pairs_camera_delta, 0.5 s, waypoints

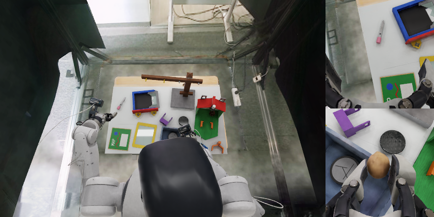R 136 138 1186, -27 -51 82, 92 -38 7, 32. L -332 8 1116, 19 -50 85, 97 21 -9, 126. Camera 1239, -1 -39 -92

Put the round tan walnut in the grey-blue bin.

R: position x=-43 y=+29 z=+1 rotation rx=-3.0 ry=-5.3 rz=-5.3 grip=-32
